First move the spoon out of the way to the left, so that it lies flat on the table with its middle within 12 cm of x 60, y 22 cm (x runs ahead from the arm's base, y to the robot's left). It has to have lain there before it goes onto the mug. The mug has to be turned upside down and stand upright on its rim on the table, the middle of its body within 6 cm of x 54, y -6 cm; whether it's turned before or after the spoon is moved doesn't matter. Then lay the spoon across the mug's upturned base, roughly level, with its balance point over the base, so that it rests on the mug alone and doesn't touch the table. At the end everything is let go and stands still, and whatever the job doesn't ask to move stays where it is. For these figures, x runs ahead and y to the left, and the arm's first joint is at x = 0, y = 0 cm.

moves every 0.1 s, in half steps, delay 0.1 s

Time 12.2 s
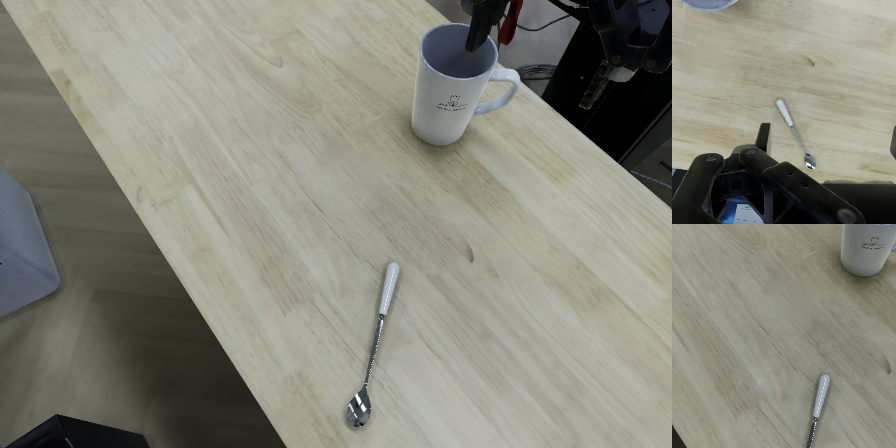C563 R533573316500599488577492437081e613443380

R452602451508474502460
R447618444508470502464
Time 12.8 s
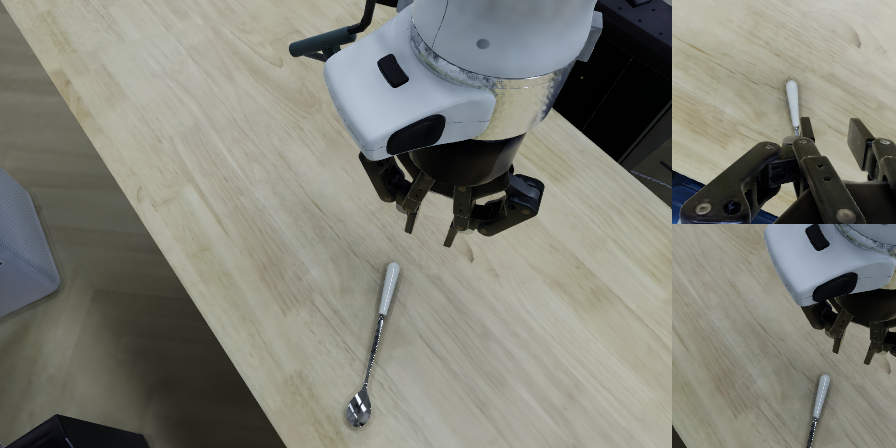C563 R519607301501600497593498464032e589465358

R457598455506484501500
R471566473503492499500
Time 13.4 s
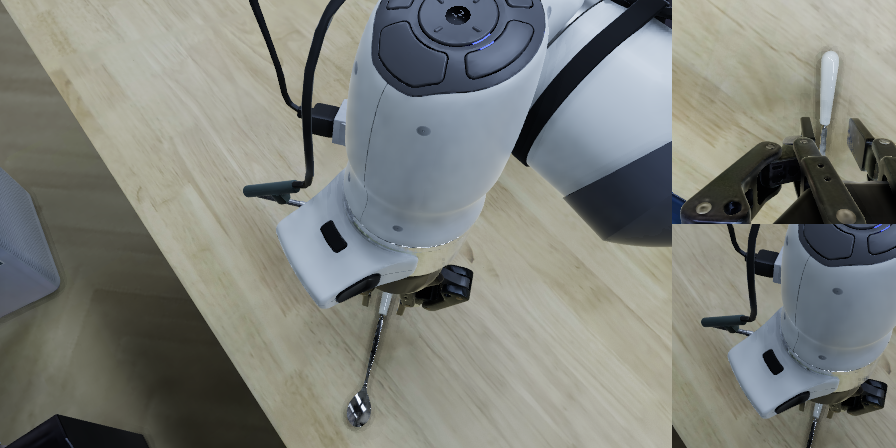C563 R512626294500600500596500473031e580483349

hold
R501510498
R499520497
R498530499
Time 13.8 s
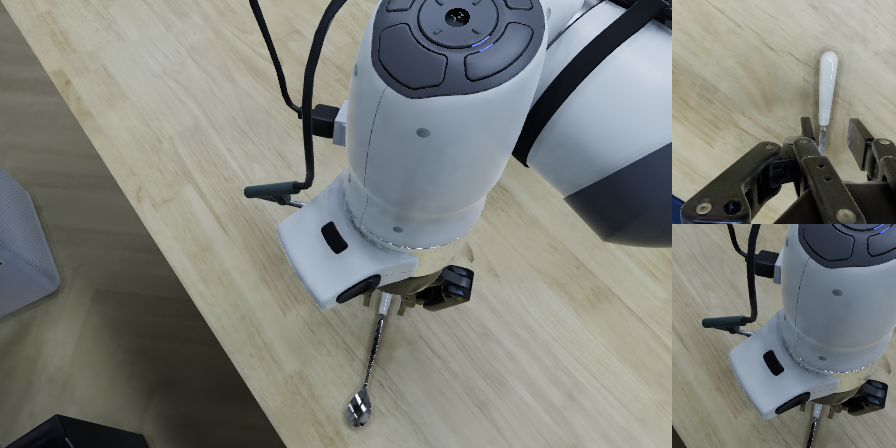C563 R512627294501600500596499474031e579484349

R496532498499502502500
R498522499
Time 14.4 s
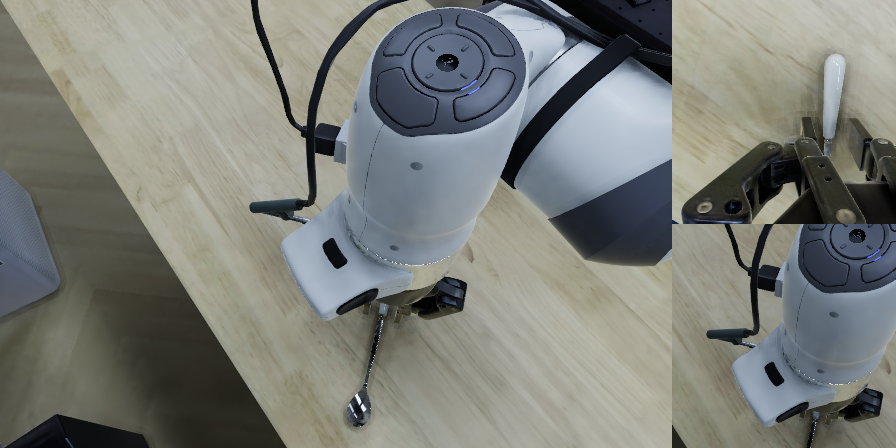C563 R512633294500600500596500473025e578488348

R498502499500500500479
R498502499500500500488
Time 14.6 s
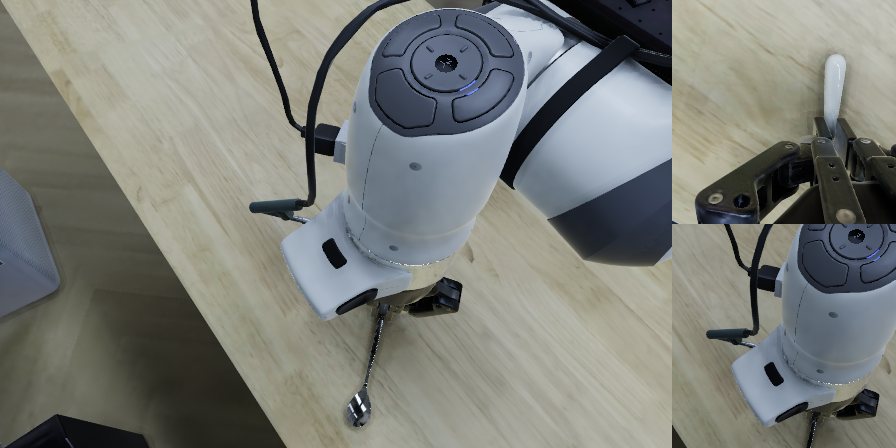C563 R512633294500600500596500473010e578488348

R500502500500500500491
R500502500500500500491
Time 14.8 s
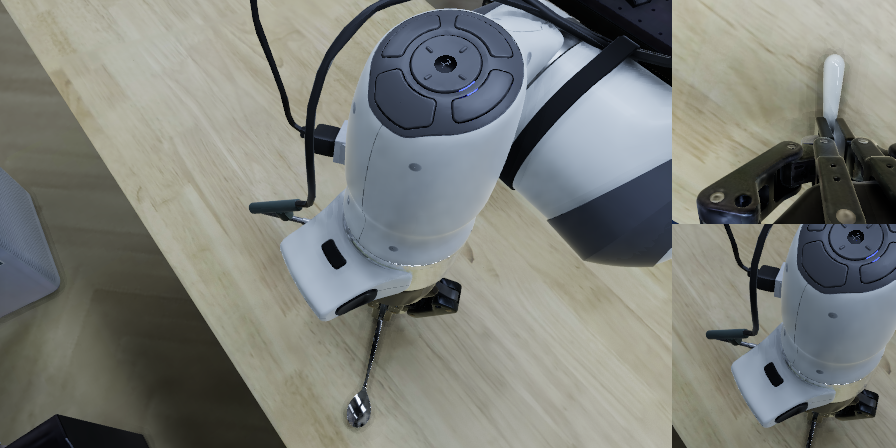C563 R512633293501600500596499473009e578487348

R500502500500500500491
R506486496
R511470494
R533442487502502501491
R551424482502504501491
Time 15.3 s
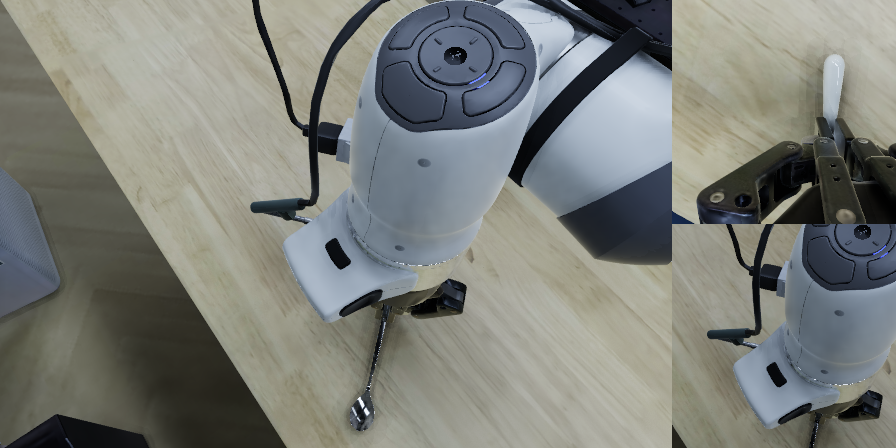C563 R513629292501600500596499473009e580485348

R583442468502510501491
R602470462500514500491
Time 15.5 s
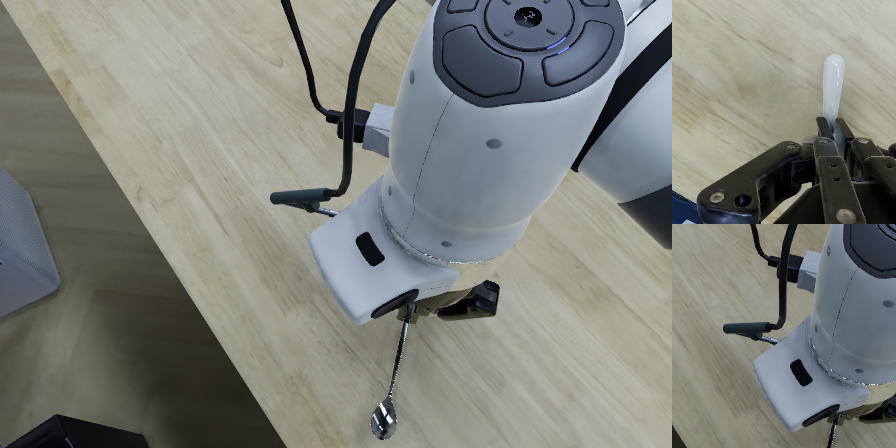C563 R520621289500600500596500471009e584479348

R617498453500516500491
R618502447499520502491
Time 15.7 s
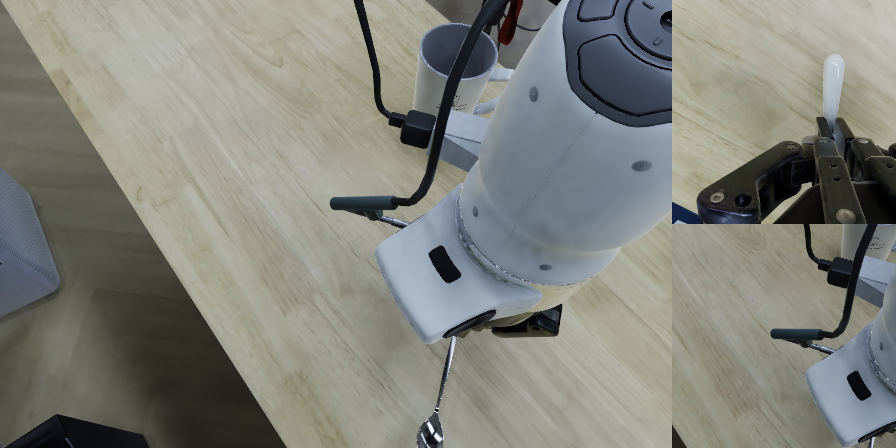C563 R531620284501600500594499466009e590475346

R611506451501518503491
R607512455499516502491
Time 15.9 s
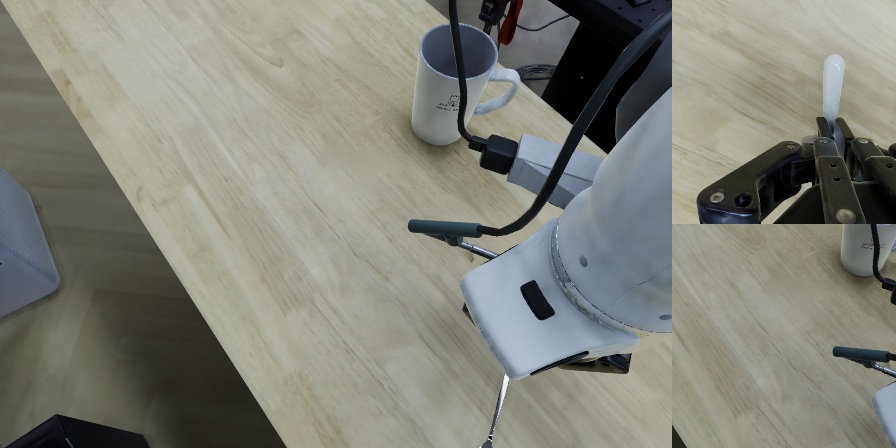C563 R544620278501600500591499459009e595473343

R581534468500512500491
R560550475
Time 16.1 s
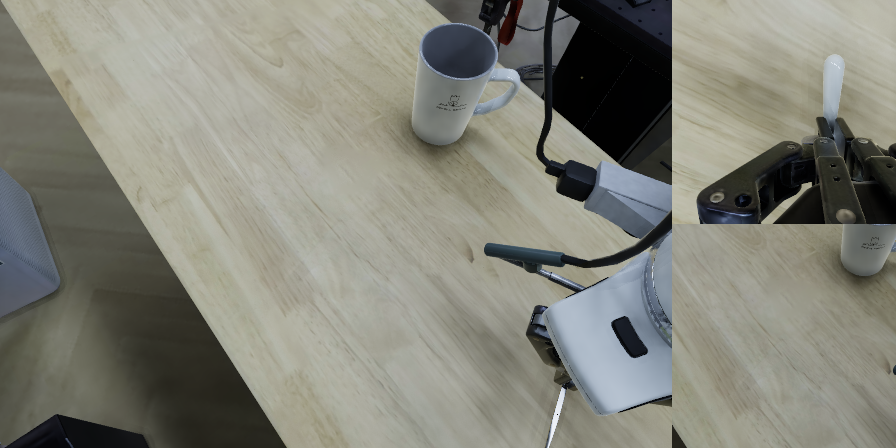C563 R555622274501600500589500455009e600474339

R529550485
R517538488
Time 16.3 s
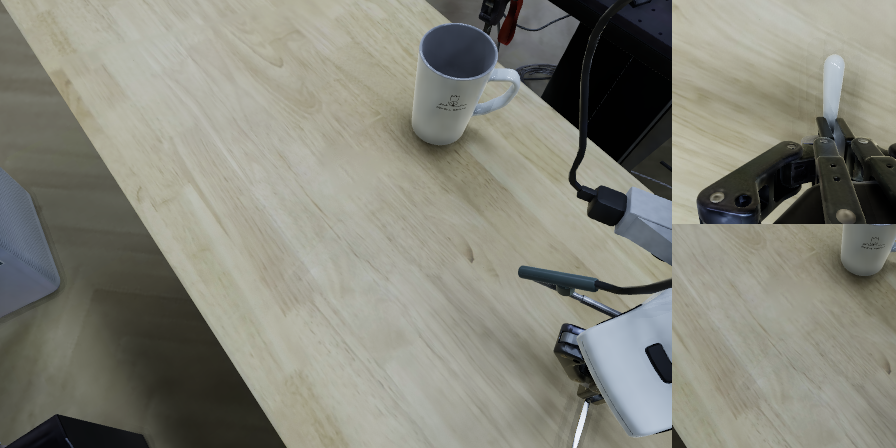C563 R561628272501600501589500454009e601476336

R504516495
R499508497
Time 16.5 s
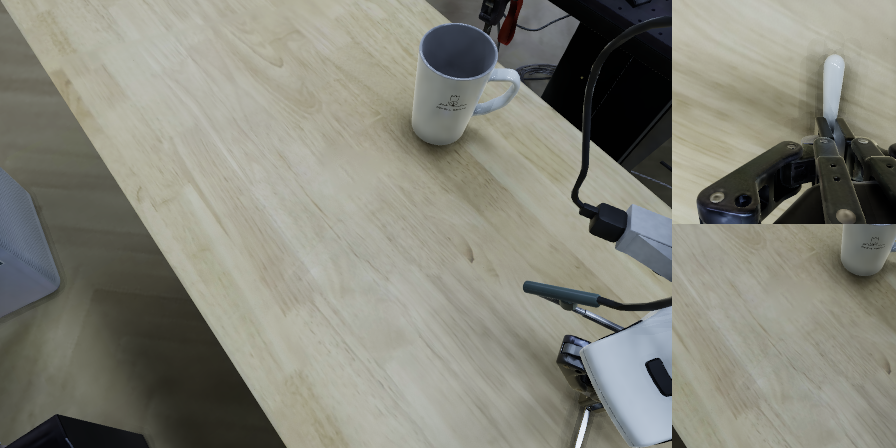C563 R562632271501600501589500454009e601479334

R498502499499502502523
R500500500499502502523
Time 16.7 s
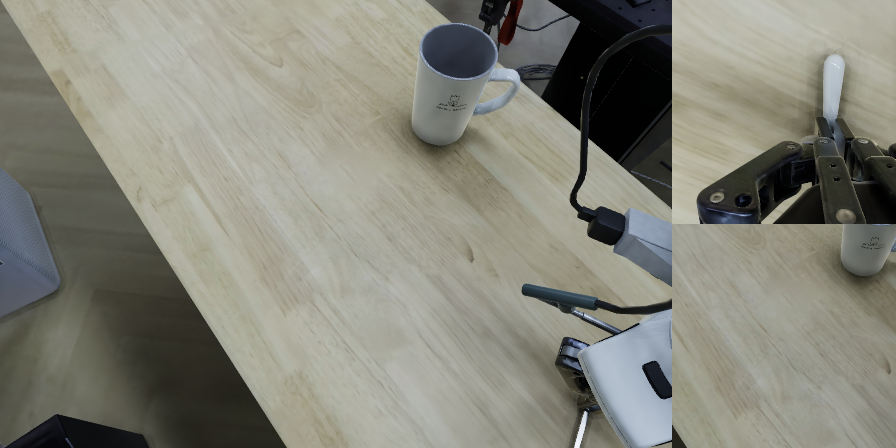C563 R562633271500600500589500454009e601480334

R500500500500500500522
R500500500500500500515
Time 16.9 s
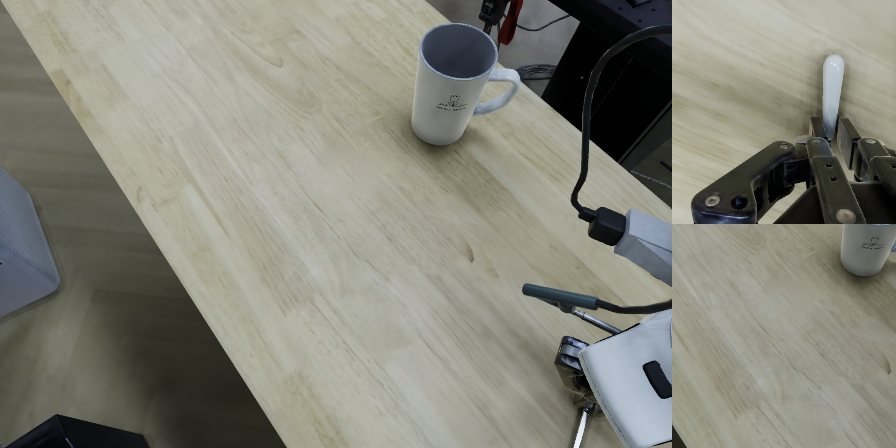C563 R562633271500600500588500453021e601480334

R498498499500500500506
hold
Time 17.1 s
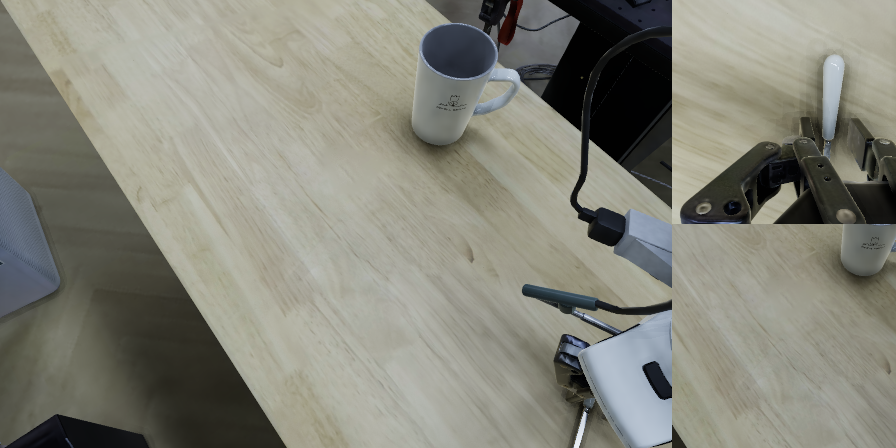C563 R562633271500600500589500453032e601480334

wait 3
R500482504499504497508
R498466510500508496508
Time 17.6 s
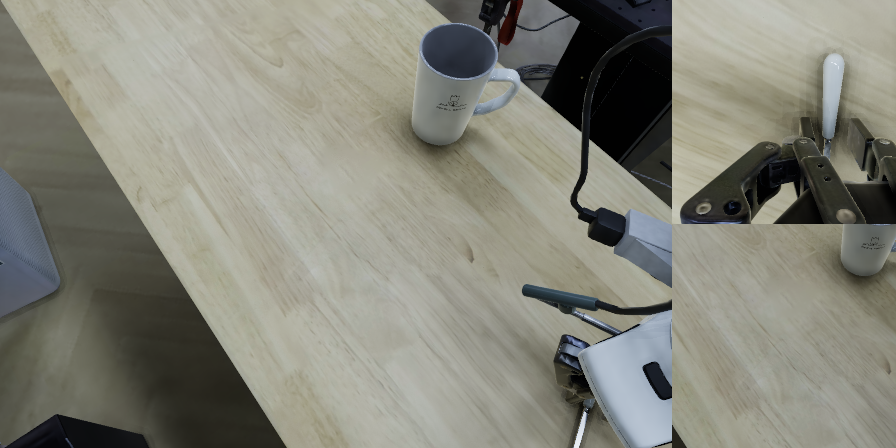C563 R562632270500600500588500453032e602479334

R491436533501520485540
R484422552501530474540
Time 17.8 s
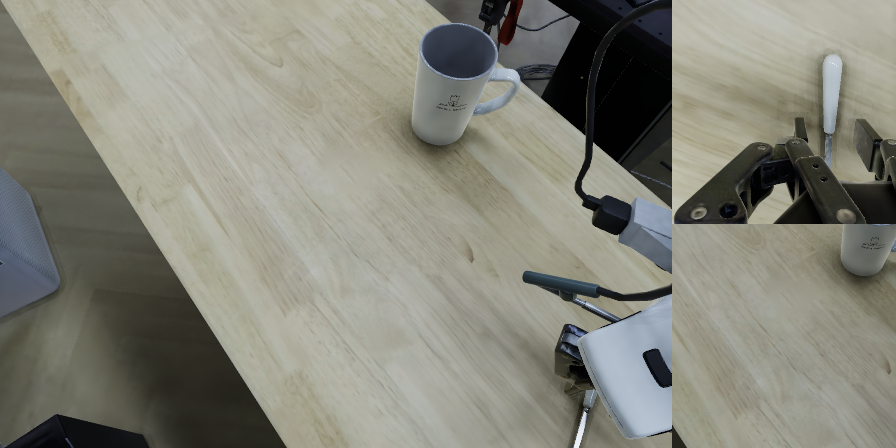C563 R562628272503600500586498448041e601476337

R471426586497540463540
R464440605497550459537
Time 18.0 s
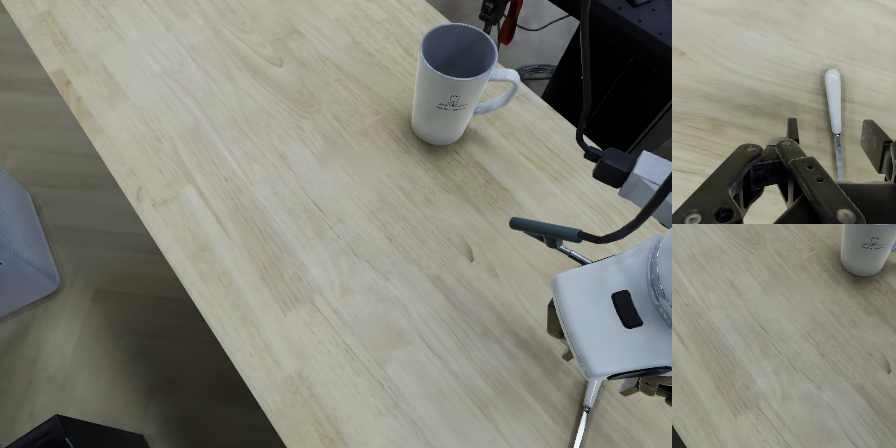C563 R559619279514599499577489437055e598470344

R462454615497554454529
R462450608497552454521
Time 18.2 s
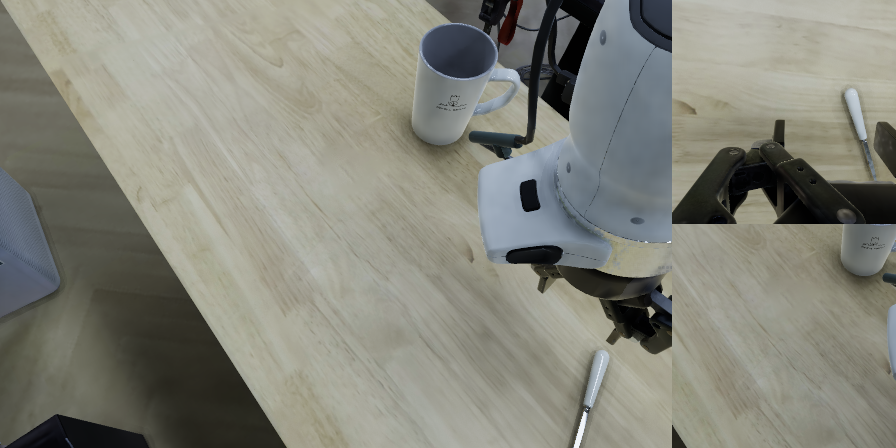C563 R555614291528596495560478423071e593465353

R463446607497552454512
R462448608498554457500
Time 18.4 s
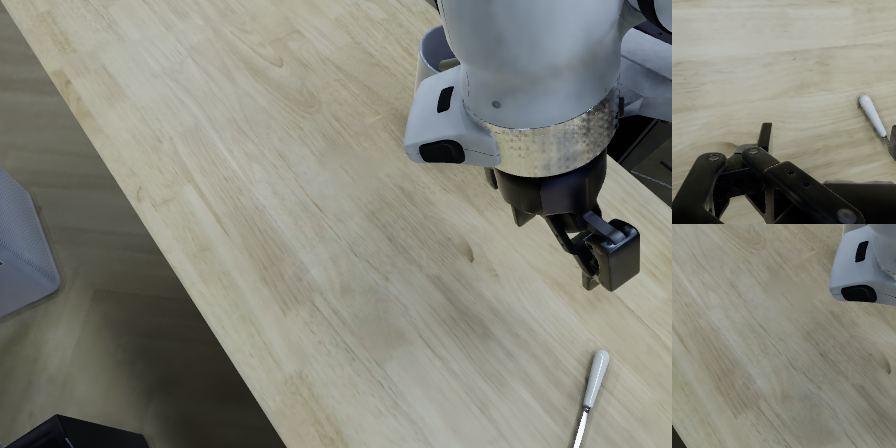C563 R551608303543589486538469413086e588463362

R462450608501554456500
R458448608501554456500
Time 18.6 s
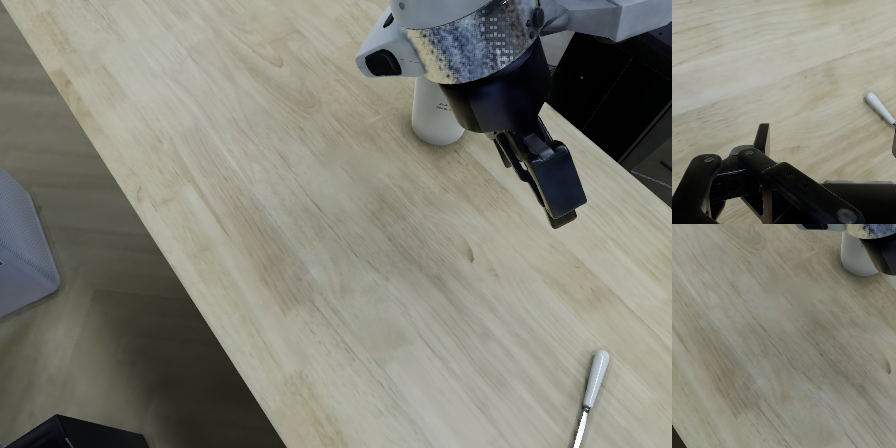C563 R547603315553582476514464408088e585462369

R455446609499554455500
R457448610498554457500
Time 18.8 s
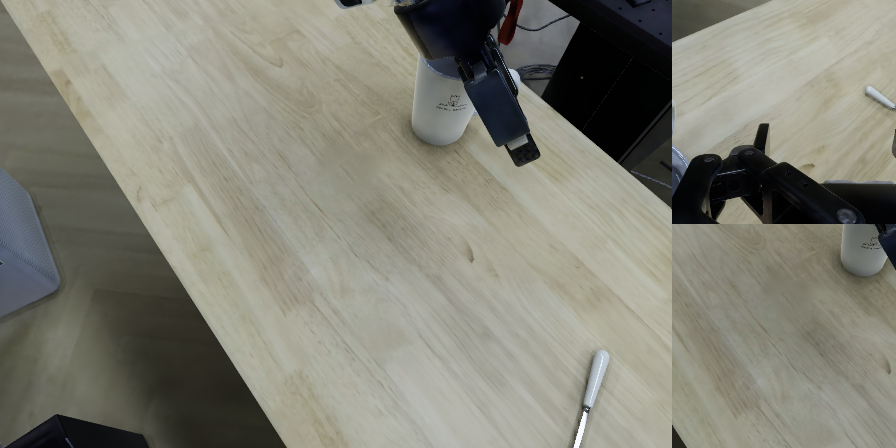C563 R542597326559572464488464407088e582462376

R458452608499554455500
R456452608499554455500
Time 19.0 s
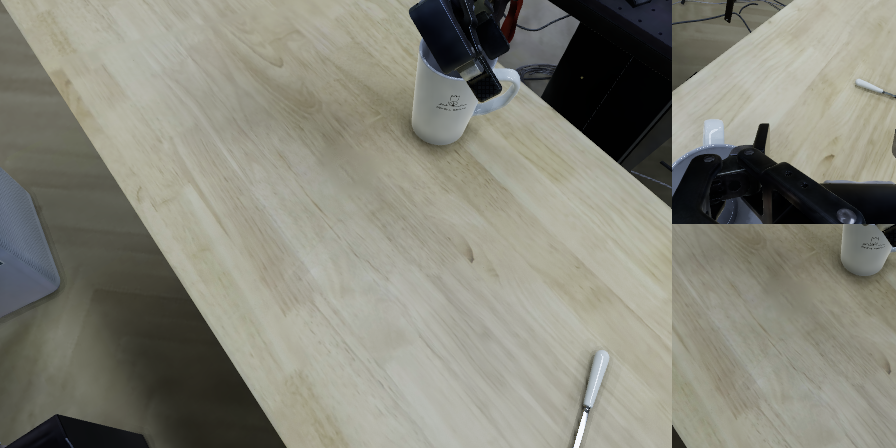C563 R538591338561562451463468413088e579462383

R454450609499554455500
R454450611501554456500
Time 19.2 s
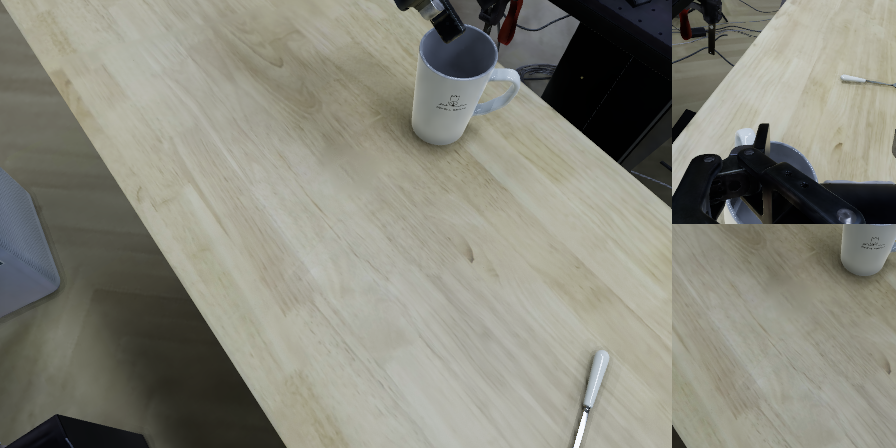C563 R533585350559552438441476423088e576464390

R459460602499550460500
R461470592500546462500
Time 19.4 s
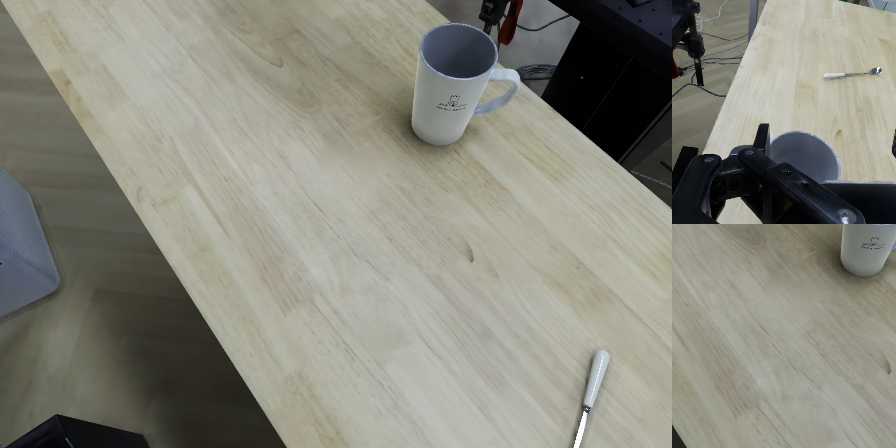C563 R528580362553542426423486437088e574466397

R476518561501530474500
R484556534501516485500
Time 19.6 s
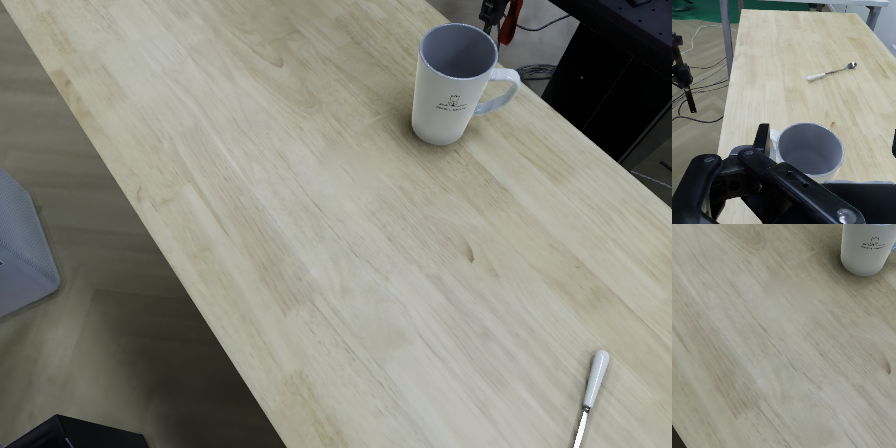C563 R524578371545536418413496451088e572468402

R496594505501504494500
R496604498
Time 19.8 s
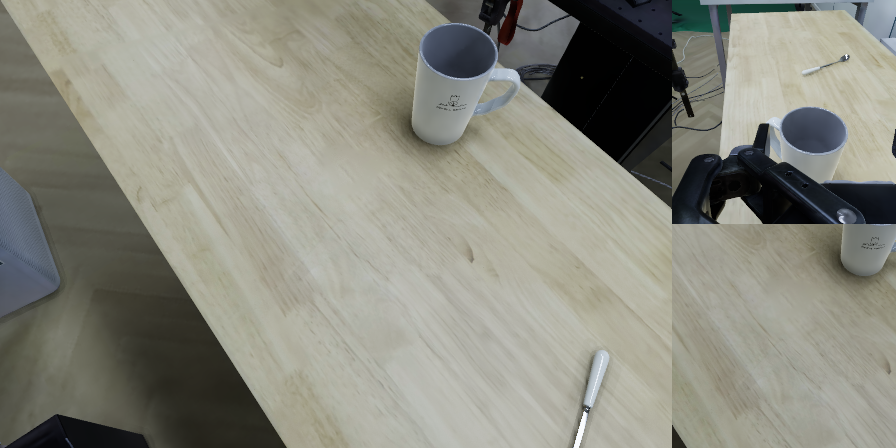C563 R524585374543534416411500454088e569473404

R497602501
R496600503
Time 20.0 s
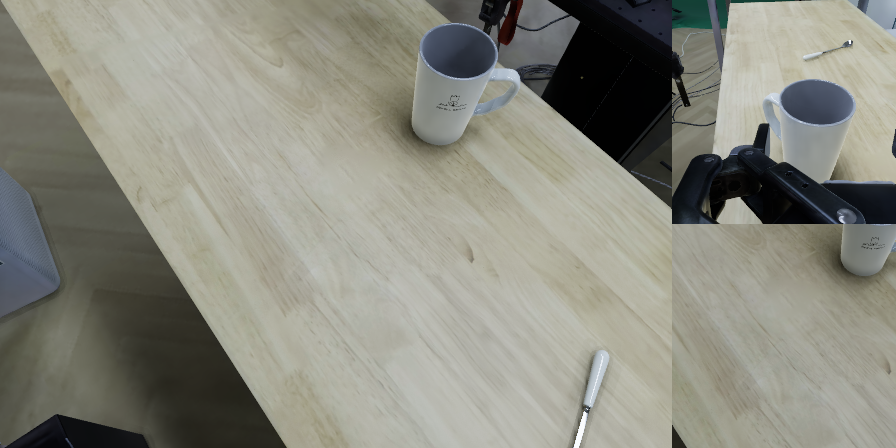C563 R524596373543534417411500454088e564480405

R496600503
R497596501
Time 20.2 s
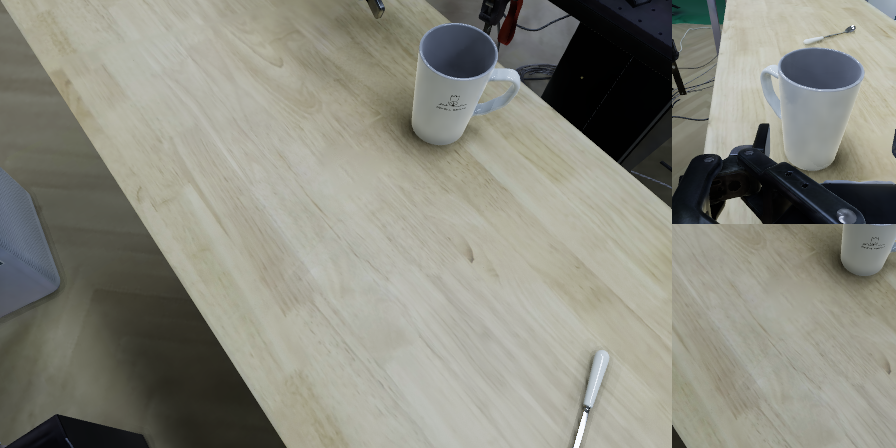C563 R524606373543535417411500454088e561487405

R497568501
R496544503
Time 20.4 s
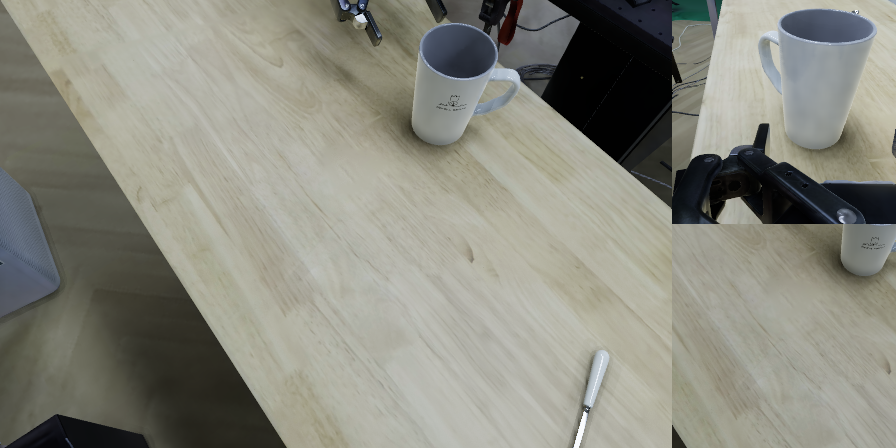C563 R524616373543534417411500454088e558494406

R496516503
R499506502
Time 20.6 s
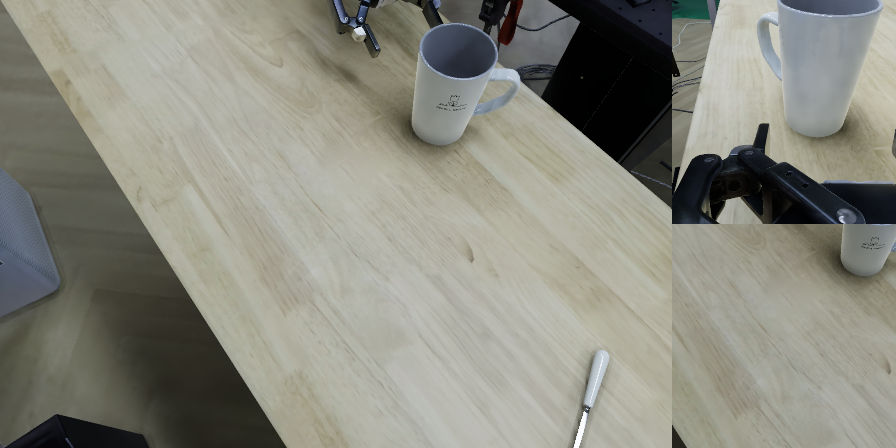C563 R523619373543534417411500454088e557497406

hold
hold
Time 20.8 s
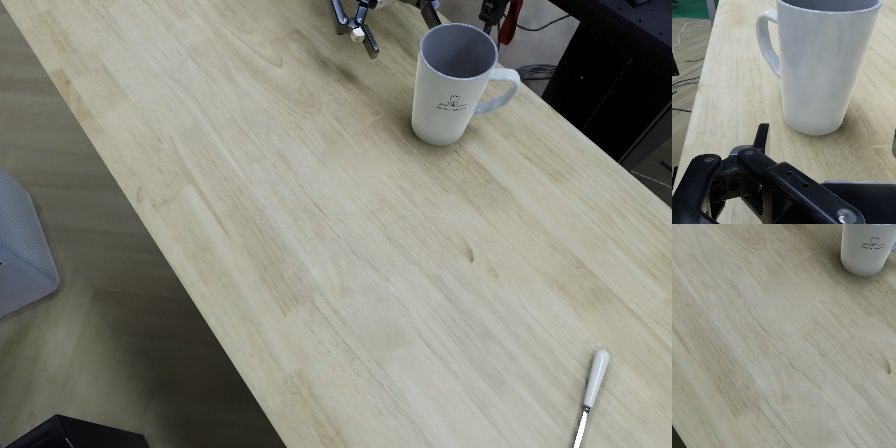C563 R523619373543534417411500454088e557497407

R508508488
R514514475
R524524454
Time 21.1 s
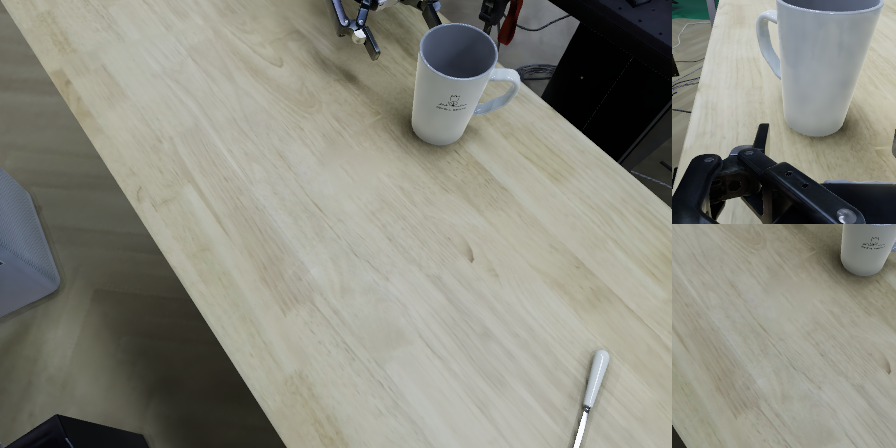C563 R524620372543534416411500454088e557497406

R530528441
R533530438
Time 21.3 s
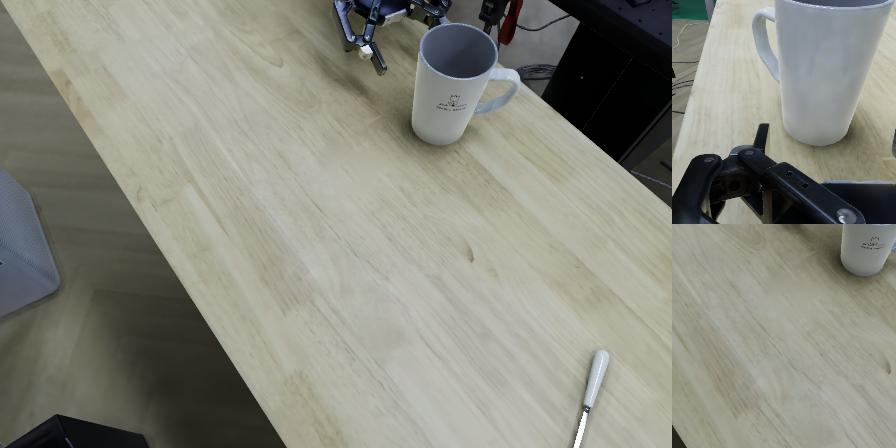C563 R527623367543534416411500454088e557497404

R532526442
R524520454
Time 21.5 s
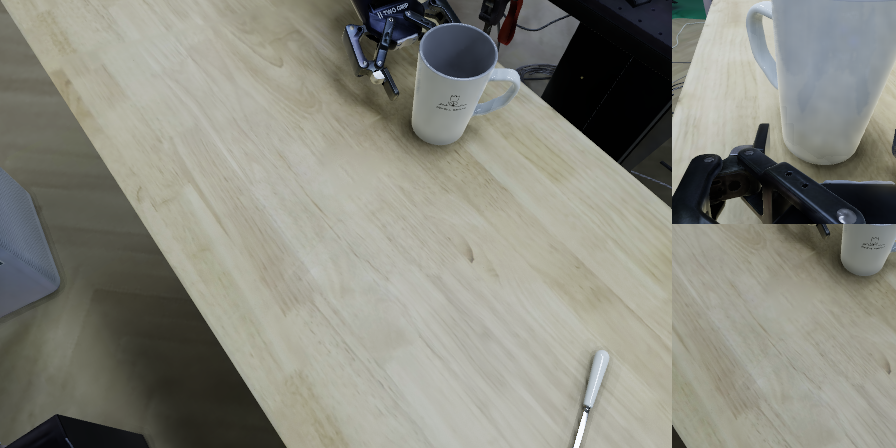C563 R530626360543534417411500454088e557498401

R520516463
R512510479
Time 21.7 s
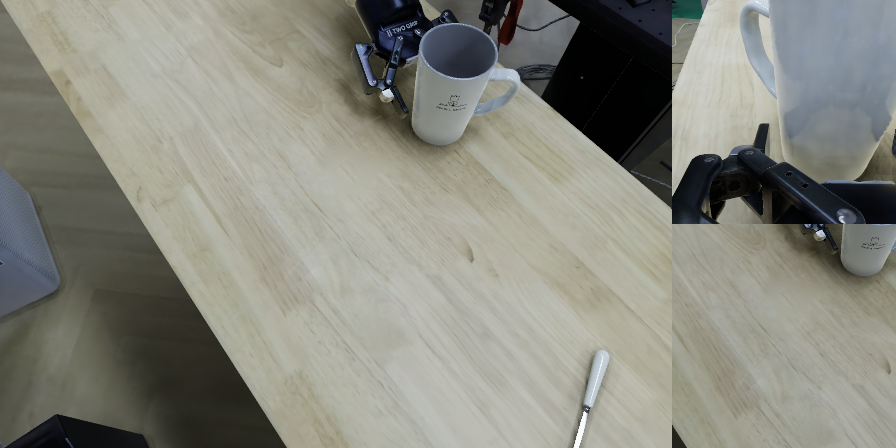C563 R533627355543534417411500454088e556498399

R508506488
R503502495500500500460
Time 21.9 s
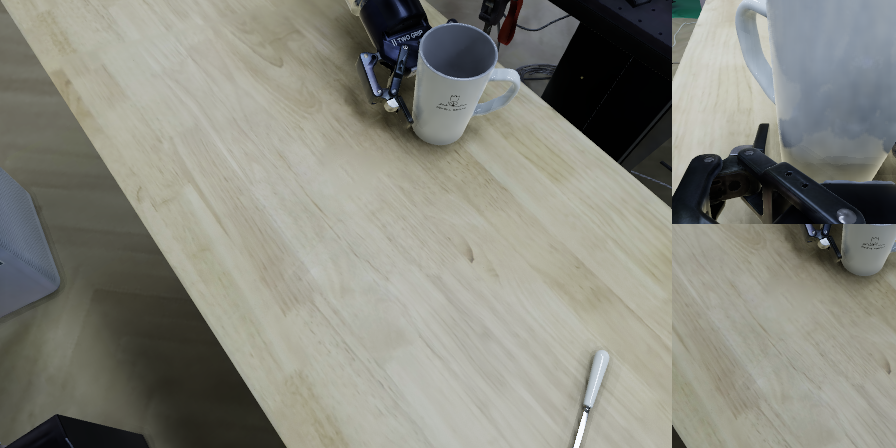C563 R534628353543534417411500454088e556498398

R502502496500500500460
R501502498500500500460
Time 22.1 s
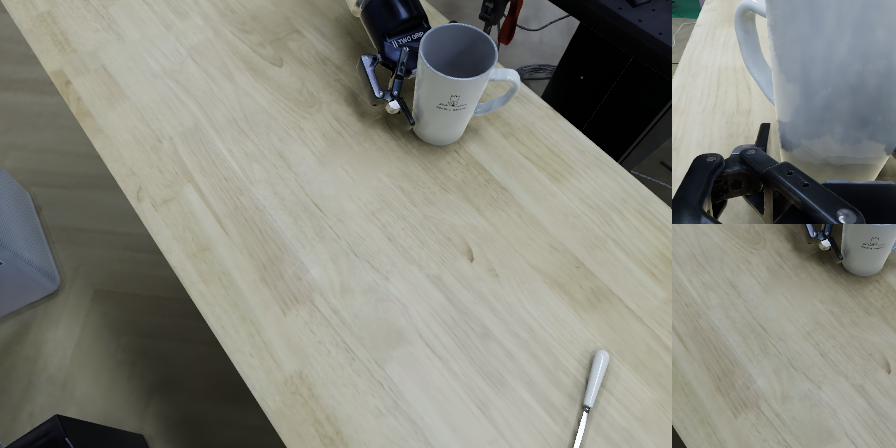C563 R534628352543534417411500454081e556498398

R502502501501500498460
R502502501501500498460
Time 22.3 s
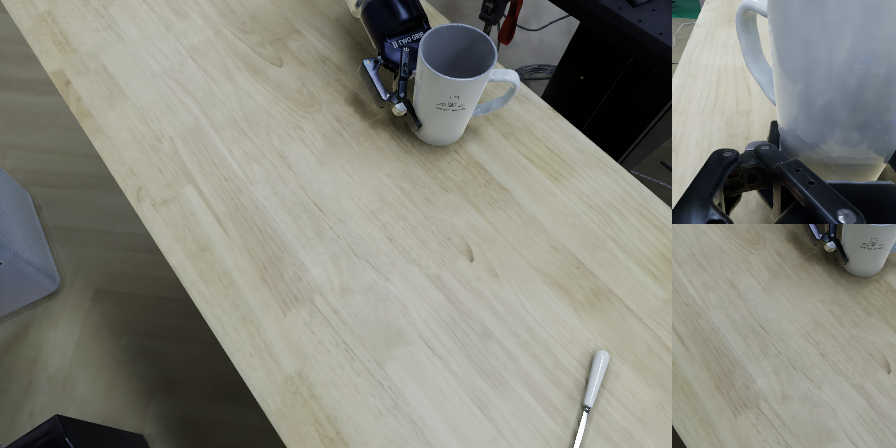C563 R534628352543534417411500454073e556498398

R502502501500500500460
R502502501500500500460
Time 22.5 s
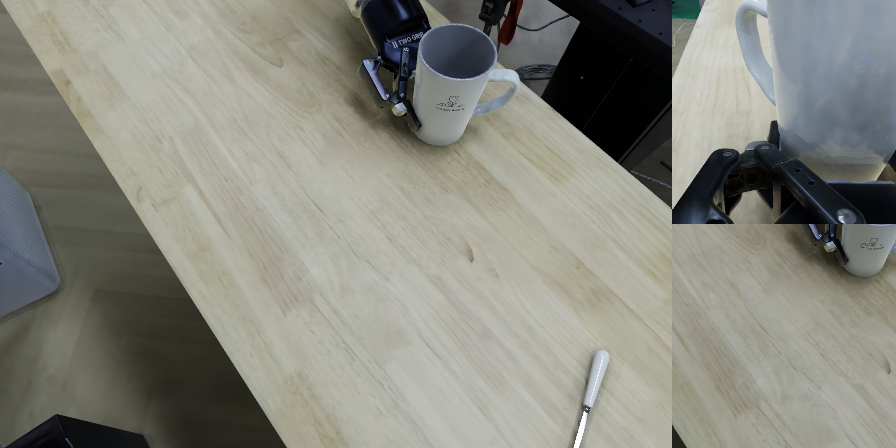C563 R534628352543534417411500454073e556498398

R502490501
R502478501
